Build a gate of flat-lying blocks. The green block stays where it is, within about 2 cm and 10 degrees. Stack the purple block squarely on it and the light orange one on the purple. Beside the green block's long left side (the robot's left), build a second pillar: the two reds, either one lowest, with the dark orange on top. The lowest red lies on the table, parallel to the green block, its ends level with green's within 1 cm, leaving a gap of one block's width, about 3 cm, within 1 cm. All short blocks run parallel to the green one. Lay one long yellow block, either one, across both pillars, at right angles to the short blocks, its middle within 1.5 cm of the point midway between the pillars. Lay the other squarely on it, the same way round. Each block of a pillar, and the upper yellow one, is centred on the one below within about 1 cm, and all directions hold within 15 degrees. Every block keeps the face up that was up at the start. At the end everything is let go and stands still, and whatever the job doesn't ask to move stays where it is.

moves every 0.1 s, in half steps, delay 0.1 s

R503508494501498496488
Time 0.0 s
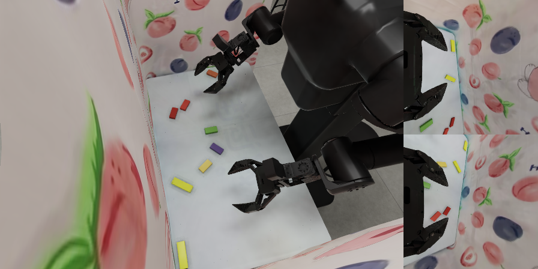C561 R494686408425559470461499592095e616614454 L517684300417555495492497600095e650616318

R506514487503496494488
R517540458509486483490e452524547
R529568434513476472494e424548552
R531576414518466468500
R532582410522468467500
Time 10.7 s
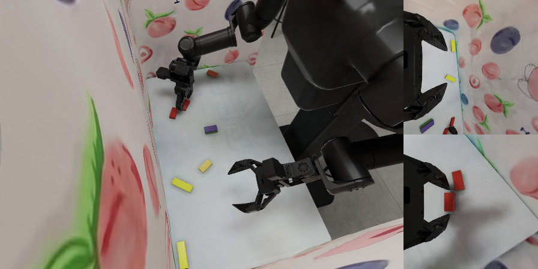C561 R480744427500600499540501591061e547642448 L517684300417555495492497600095e650616318

R497498504502500500485
R500482502502500500487
R498466500500500500487
R500464498498500500487
R500470500
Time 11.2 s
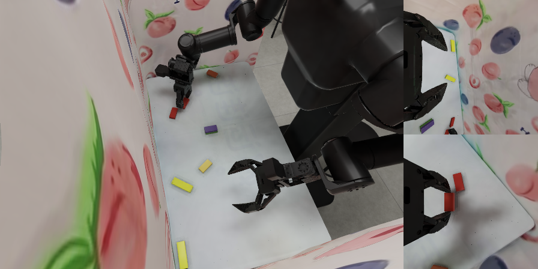C561 R479739428500600500541500591060e547641449 L517684300417555495492497600095e650616318

R502484500
R502496498
hold
hold
hold
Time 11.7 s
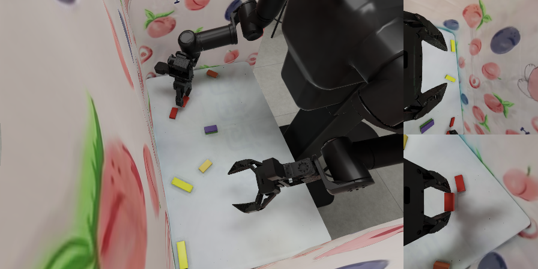C561 R480737428500600500541500591060e548641450 L517684300417555495492497600095e650616318

hold
R503490494500494500490
R506482491500488500490
R519466473502466500490
R531452459502446500490
R536464443500434500490
R536482443500428500490
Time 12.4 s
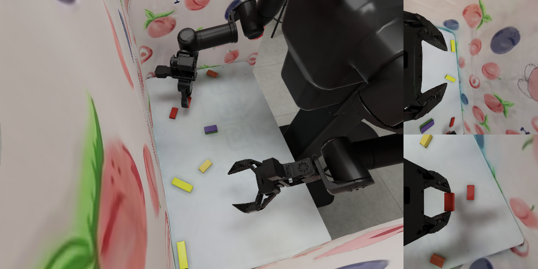C561 R486729419501600500506500600060e547640452 L517684300417555495492497600095e650616318

R537490439500426502490e459478526
R532492441502426502490e451476526
R537498448504424503490
R534496441502424502490
R535494437500424502490
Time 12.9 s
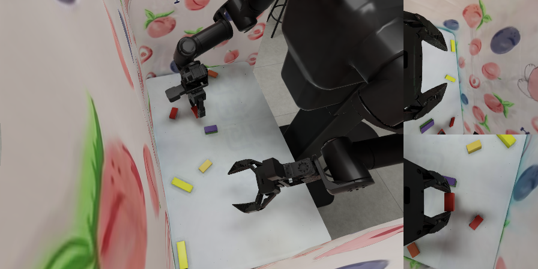C561 R498728403501600500442500581060e537636454 L517684300417555495492497600095e650616318

R531494434500424502490e426472492
R531494438500424502490e417464486
R526496442501424504490
R528498440501424504490
R533502435500424502490
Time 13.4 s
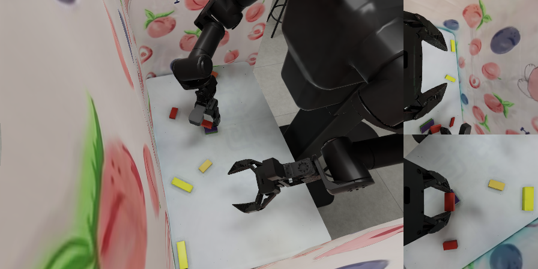C561 R509729387502600500404501527060e521630448 L517684300417555495492497600095e650616318

R527532438499430504490e420460432
R522560445499434504490e435468416
R509562473503456505490
R500552486501476504490
R499534494500490502490
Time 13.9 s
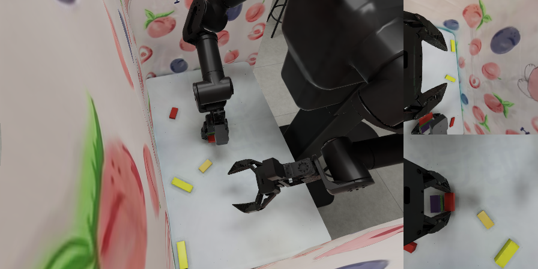C561 R516741375500600499402500482060e509625434 L517684300417555495492497600095e650616318

R498518502
R494508499
R496502499
hold
hold
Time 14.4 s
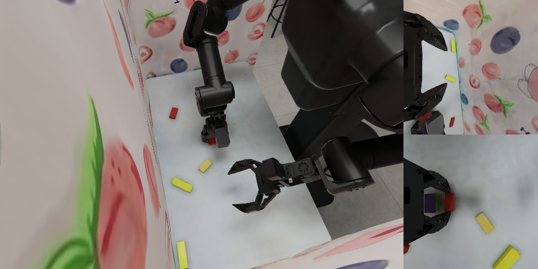C561 R516743376500600500402500480060e509625432 L517684300417555495492497600095e650616318

R498500500500500500514
R498500500500502500514
R498500500500500500512
R498500500500500500506
hold
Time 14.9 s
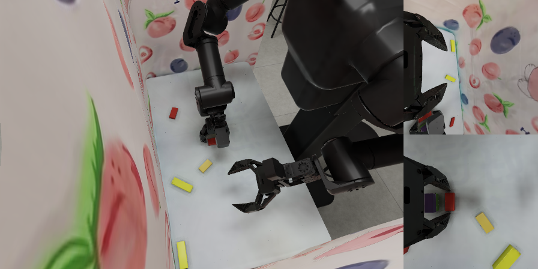C561 R516743376500600500402500480073e509625432 L517684300417555495492497600095e650616318

hold
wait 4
R500490500
R498482502
R477464518500506500500
R457450535502510500500
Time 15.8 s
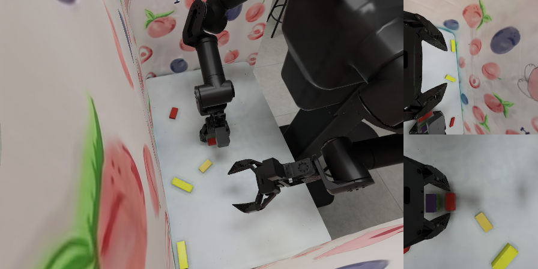C561 R515740376501600499402501482073e508623435 L517684300417555495492497600095e650616318

R421460562502516502479
R399476578500522502479
R384490596502526502483
R380496597502528502492
R380502599504528503500
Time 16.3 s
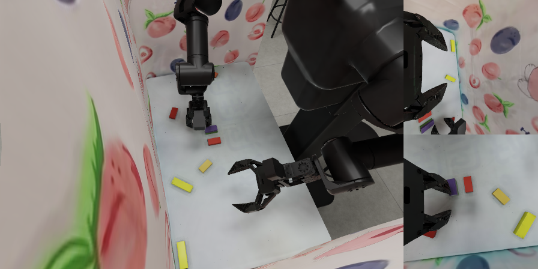C561 R492734394501600499400501500053e504614448 L517684300417555495492497600095e650616318

R382504600504526503500
R391504591502524502500
R400504586502522502500
R435504558502516500500
R466502535502508500500
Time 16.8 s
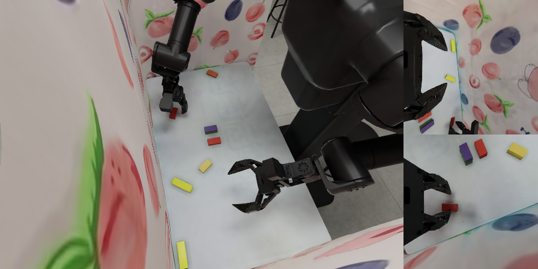C561 R467735414500600500402500520052e503609454 L517684300417555495492497600095e650616318

R490502510e506506503
R497500506e506506503
R505502505
R507502505
R505502505
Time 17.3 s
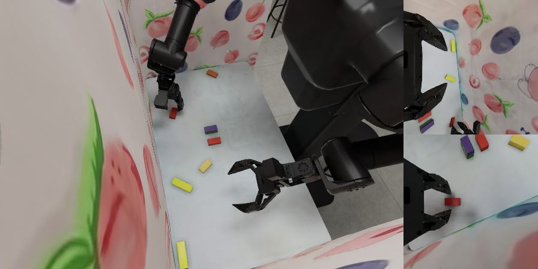C561 R465735414500600500402500521052e503609454 L517684300417555495492497600095e650616318

R505502505
R504502503
hold
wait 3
R500512500
R500524502
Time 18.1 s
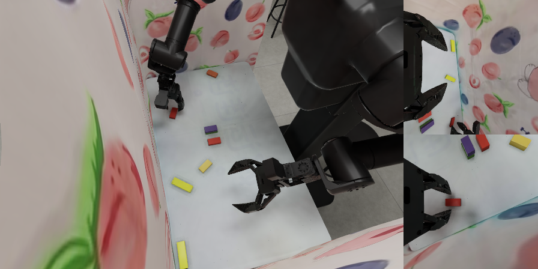C561 R466736415500600500402500521052e503610453 L517684300417555495492497600095e650616318

R500530500
R502532500
R502524498
R504514499
R500506498500500500464
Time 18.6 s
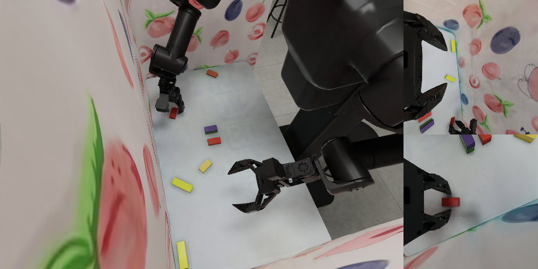C561 R466742415500600500402500521052e504612451 L517684300417555495492497600095e650616318

R498502500500500500464
R498500498500500500472
R500498498500498500488
R500482498500498500487
R500466500500500500487
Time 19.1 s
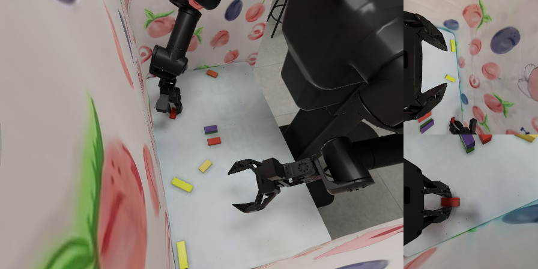C561 R467741415501600500402501520029e504612451 L517684300417555495492497600095e650616318

R494460501
R492464501
R492478501
R494490501
R496496501
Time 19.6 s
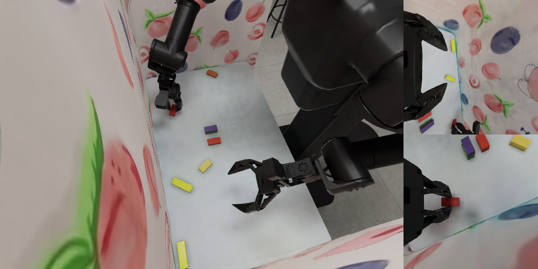C561 R466735415500600500402500521029e503609454 L517684300417555495492497600095e650616318

hold
R496498501
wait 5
R507494495500504500490
R514486488500510500490
R547478461498528500490
R575474442498544500490
R596486423498554498490
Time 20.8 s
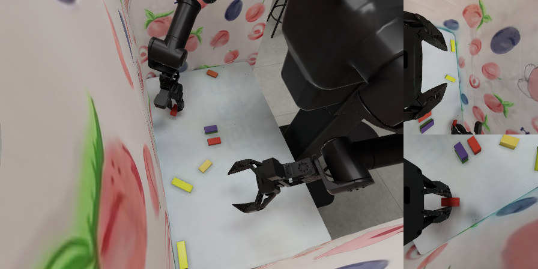C561 R473730410499600501409498540029e507613455 L517684300417555495492497600095e650616318

R605500417496560497490
R618508413497564495490
R624512418497566493490e600592485
R629512412497570493490e612586487
R635512411497568493490
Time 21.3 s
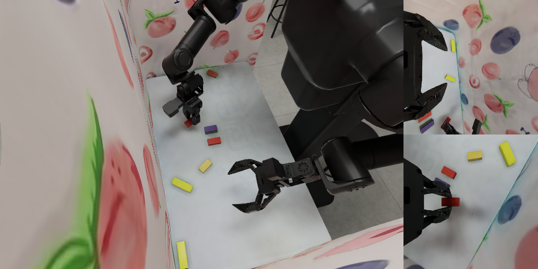C561 R494729390497600502445497583029e523629452 L517684300417555495492497600095e650616318

R625522422497558493490
R610528427497552495490
R577534452497534495490
R554534471497516495490
R520526491500506498490
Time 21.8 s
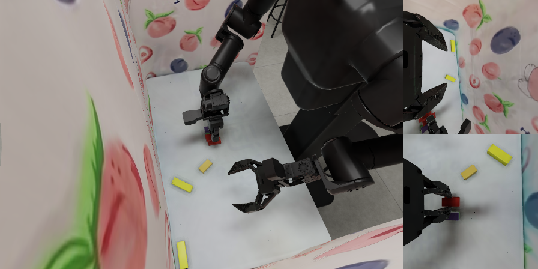C561 R514735376499600500480500598029e542641447 L517684300417555495492497600095e650616318

R513518494
R504508499
hold
R503500496
R503500496
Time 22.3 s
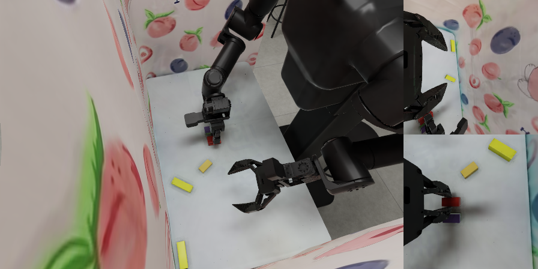C561 R516738376500600500481500598029e544641446 L517684300417555495492497600095e650616318

R503500496
hold
hold
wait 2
R500500500500500500514
R500500500500500500514
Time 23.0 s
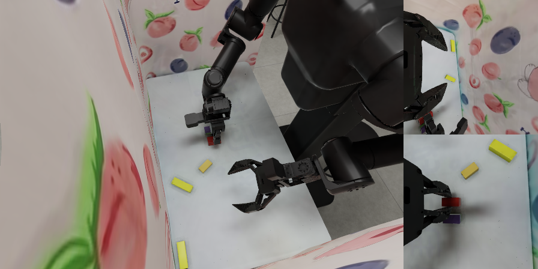C561 R516738375500600500480500598030e544642446 L517684300417555495492497600095e650616318

R500500500500500500512
R500500500500500500506
hold
hold
hold
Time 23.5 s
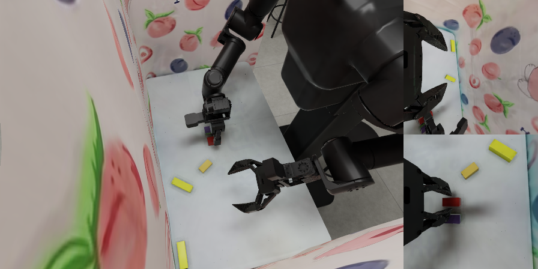C561 R516738375500600500480500598042e544641446 L517684300417555495492497600095e650616318

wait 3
R500492500
R500484500
R496472487498494510500
R492466478495486517500
R491476456489476529509
R485492445487468540509
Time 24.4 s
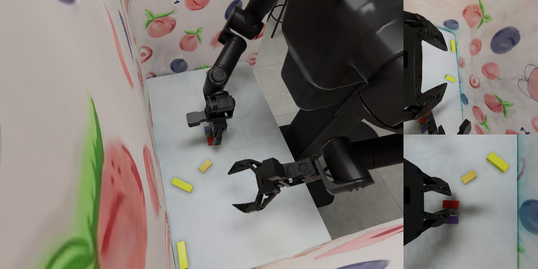C561 R512732370486599496471500596044e545641448 L517684300417555495492497600095e650616318

R493502436483462542507
R493506434479462541500
R488510439477462541500
R488512439475462540500
R489516447476466534500
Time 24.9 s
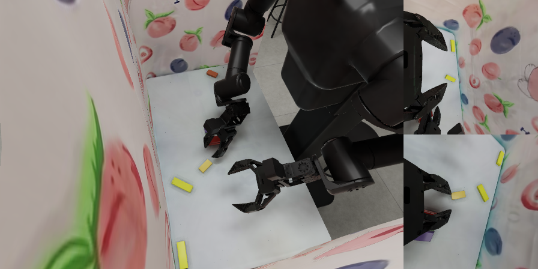C561 R507732351455582466440500580051e546641450 L517684300417555495492497600095e650616318

R492518452475468528500
R493514472485480518500
R497512491494490509500
R497500491495496503500
hold
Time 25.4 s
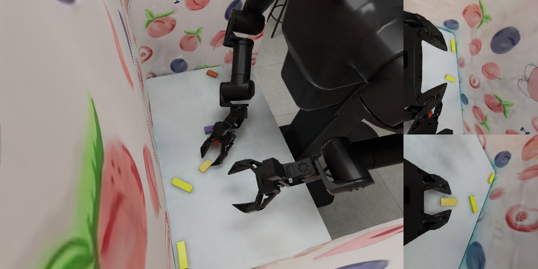C561 R506735344451570448427500569051e546641449 L517684300417555495492497600095e650616318

hold
hold
R500510500
R500522500
R502532500
R504534501
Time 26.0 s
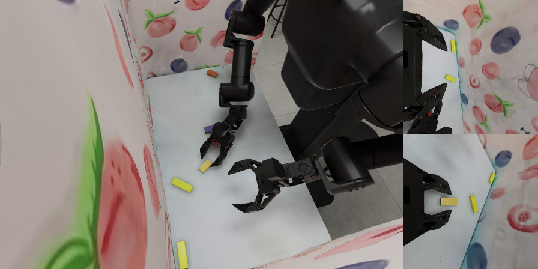C561 R505738344450570448428500569051e546641448 L517684300417555495492497600095e650616318

R506524501
R506516501
R504506499500500500465
R504502499500500500465
R504500499500500500473
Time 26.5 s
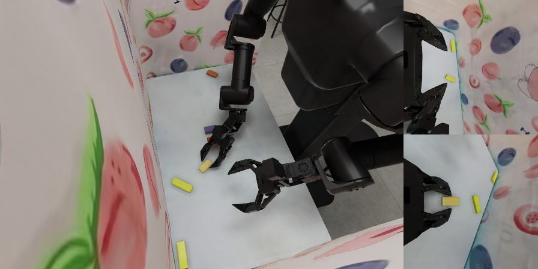C561 R505742344450570448428500569029e547642446 L517684300417555495492497600095e650616318

R504500501500500500488
R504482501500500500488
R504466501500500500488
R502464500
R500468502
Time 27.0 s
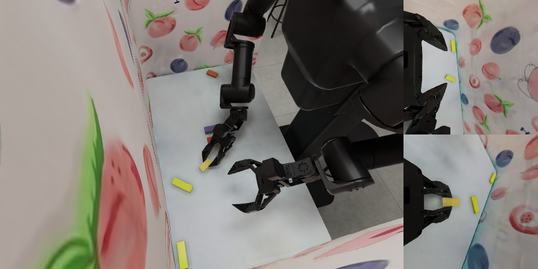C561 R506737344451570448428500569029e546641448 L517684300417555495492497600095e650616318

R498482502
R496494501
R498500502
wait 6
R500492512500504500490
R502484523500508500490
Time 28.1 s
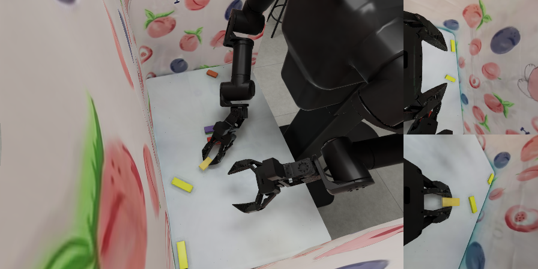C561 R505733345450569449428500570029e547640452 L517684300417555495492497600095e650616318

R513474565500524500490
R523468603500540498490
R536486634501548496490
R538498644498552498490
R541514641501550496490e589478539
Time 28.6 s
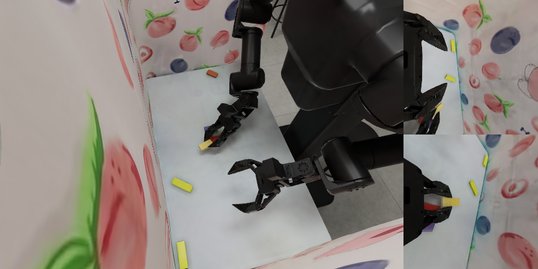C561 R507727371434568469458500591029e557636462 L517684300417555495492497600095e650616318

R539520628501546496490e583482526
R530526586501532496490
R525532547503514496490
R509522516500506498490
R506518503
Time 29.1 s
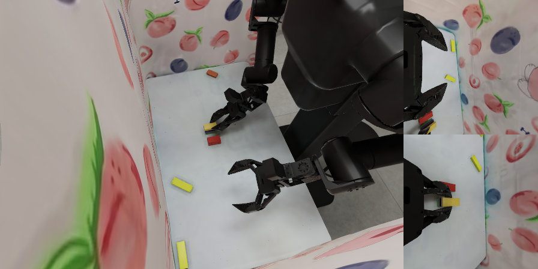C561 R512732390430570486480499598029e568634466 L517684300417555495492497600095e650616318

R502508498
hold
hold
hold
R502504498500500500515
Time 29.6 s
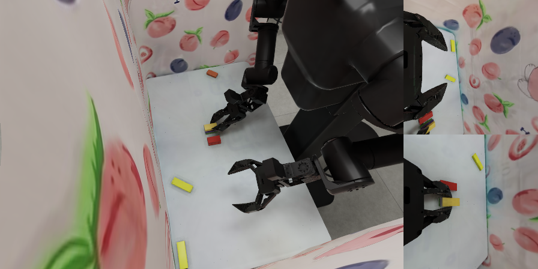C561 R512733390430570486480500598029e569634465 L517684300417555495492497600095e650616318

R502506498500500500515
R500504498500500500512
R500500498500500500505
R500490498
R500482500
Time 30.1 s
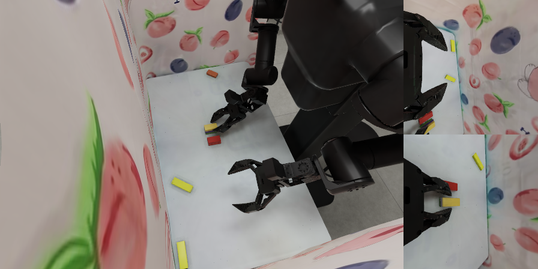C561 R512733389430570486481500598042e569634465 L517684300417555495492497600095e650616318

R501470504
R504462511500502500500
R507474544500510502508
R510490575500516502508
R516504610502524502506
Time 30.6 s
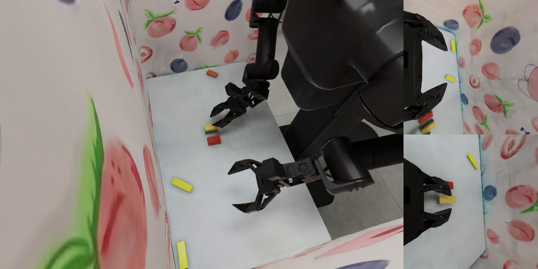C561 R512726397428568490487501599047e571630470 L517684300417555495492497600095e650616318

R519510629501528504500e545472524
R522518636503528505500e550474519
R525520638504530503500
R524520636502530502500
R520518633501530504500
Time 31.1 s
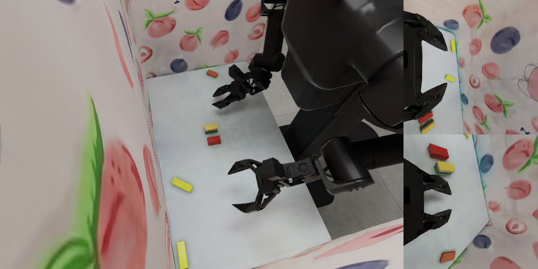C561 R514729429424565510514501599049e579625474 L517684300417555495492497600095e650616318

R520518635504530503500
R518518631504530503500
R516518631503530505500e536496490
R519518629505530505500e537498486
R522514623506528503500
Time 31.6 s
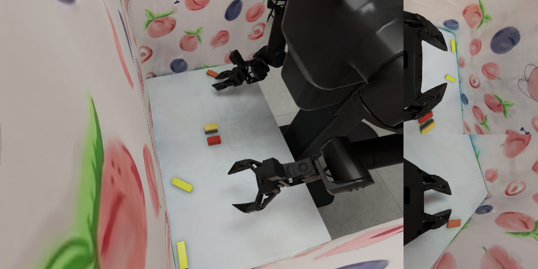C561 R517733463427561532541501591049e584623474 L517684300417555495492497600095e650616318

R517512613504526503500
R510508573502516502500
R506504536502508500500
R504502513
R503502505
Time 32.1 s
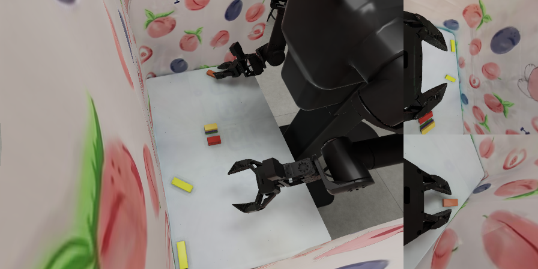C561 R519734480431559542552500585049e587624472 L517684300417555495492497600095e650616318

R504502501
hold
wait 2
R502512498500498500500
R503522496500494500500
R502528498
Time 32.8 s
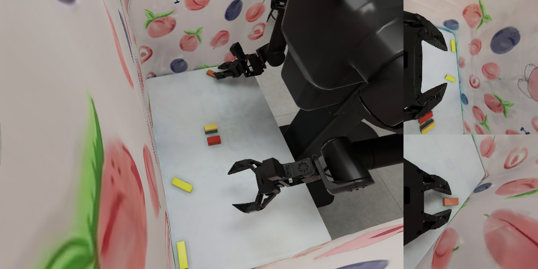C561 R520737480430559541550500586049e587625471 L517684300417555495492497600095e650616318

R500530500
R498522498
R498512498
R498506498500500500467
R498502500500500500467
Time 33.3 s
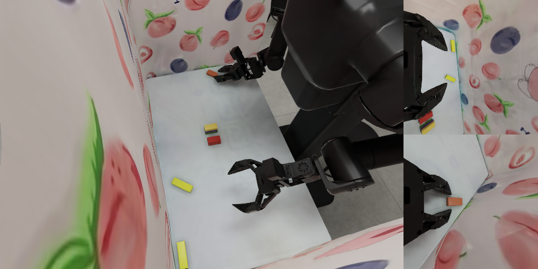C561 R520741480430559541550500587043e587628467 L517684300417555495492497600095e650616318

R498498500500500500474
R498498500500500500487
R500482500500500500487
R500466500500500500487
R502464500
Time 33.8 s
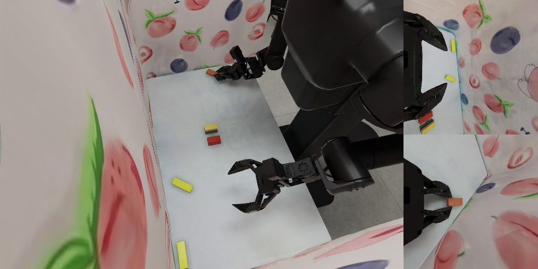C561 R519738479430559541551500586029e587627469 L517684300417555495492497600095e650616318

R502468500
R504482501
R502494500
hold
hold
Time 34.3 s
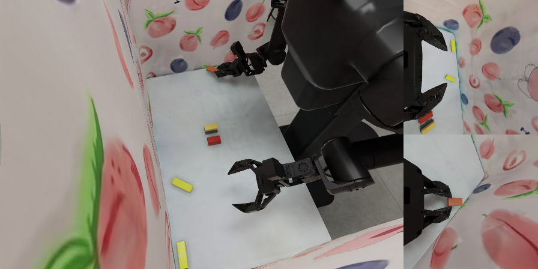C561 R520734480430559541550500586029e587622474 L517684300417555495492497600095e650616318

hold
R502492488500496500490
R502482478
R501466437500488500490
R499454398500480500490
R504470371498474500490
R503486363498472498490
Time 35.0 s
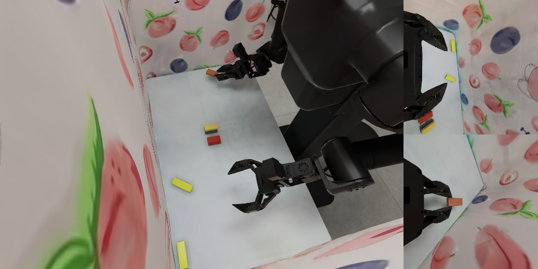C561 R519726461425558531538499593029e587621475 L517684300417555495492497600095e650616318

R502496356498474498490
R495496353498474502490e518524465
R495500353498474502490e521526459
R498500358498476500490
R496500355498474500490
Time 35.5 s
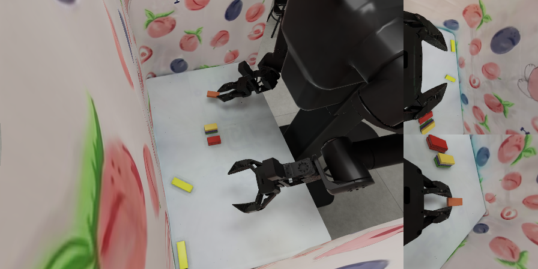C561 R520725424420559512513499599029e589626468 L517684300417555495492497600095e650616318

R495498353498474500490
R493498353498474502490
R493496351496474501490e503532448
R493506361498474500490e504532442
R495514375498478500490
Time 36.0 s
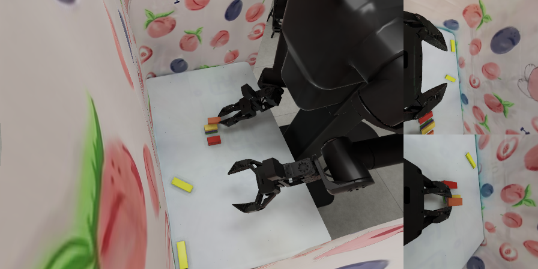C561 R520726387420559491488499599029e588633457 L517684300417555495492497600095e650616318

R493528420498488502490
R494536454500494502490
R497530483
R495516491
R497508495
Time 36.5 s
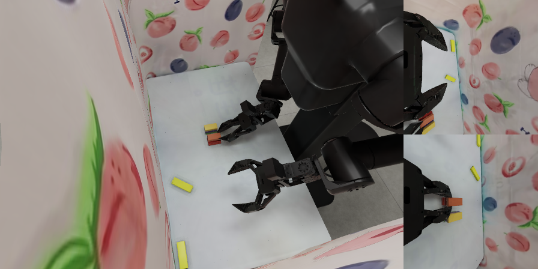C561 R520733376420559486482499598029e587638448 L517684300417555495492497600095e650616318

R498502498
R496498497
hold
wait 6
R500504500500500500514 L492506497
R500506500500500500512 L485514495
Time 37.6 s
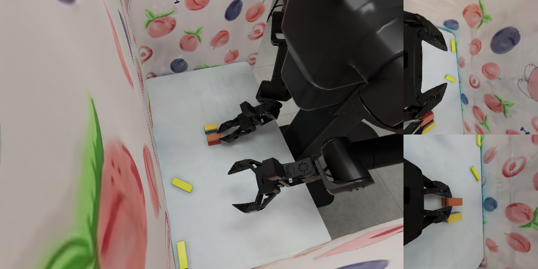C561 R519733376420559485482500598030e587639447 L517685300417555495492497600095e647619316

R500504500500500500510 L454540482501498496500e460552449
R500500500 L430564472499496492500e431576431
R500490502 L410574458497498493500
R500480502e492496521 L406580454499498494500
R493462527500504500500e494484546 L413584441499496494500e398566446
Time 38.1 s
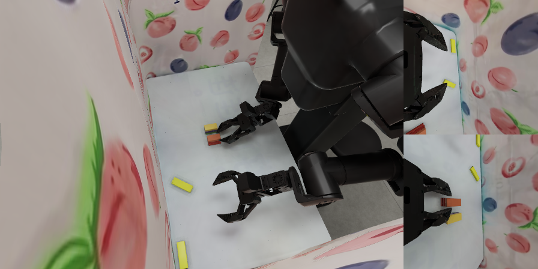C561 R519731376420559486482500598040e586638450 L502702292421561492488498599095e633632307

R481446550500506500500 L416584435499496494500e399552440
R464446591500514502540 L428586423497496491500
R453454624499518504540 L433586420499496492500
R446478641501520504536 L442586413499494492500
R445494643501520504518 L449586406499494492500
